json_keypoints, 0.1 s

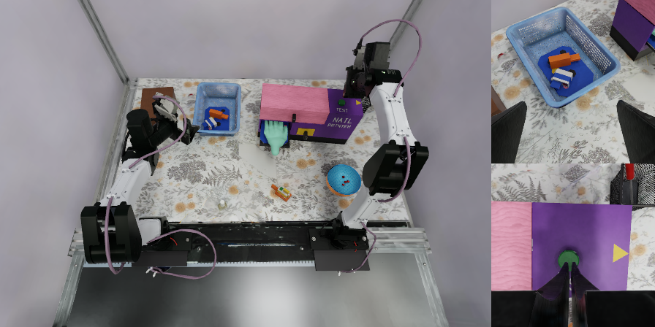R 457 -338 247, 69 -4 -72, -6 -100 0, 0. L 360 224 211, 81 -55 -21, -56 -83 0, 92. Camera -193 41 940, 47 -2 -88, -1 -100 2
{"right": {"points": [374.3, -333.5, 334.1, 457.8, -328.4, 247.4, 456.7, -348.4, 247.5]}, "left": {"points": [263.0, 289.2, 235.7, 329.1, 177.1, 211.1, 391.7, 270.3, 210.8]}}

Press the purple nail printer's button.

{"right": {"points": [384.7, -329.8, 309.4, 468.7, -324.2, 223.3, 467.7, -344.2, 223.4]}, "left": {"points": [263.0, 289.4, 235.6, 328.9, 177.1, 211.1, 391.7, 270.2, 210.8]}}
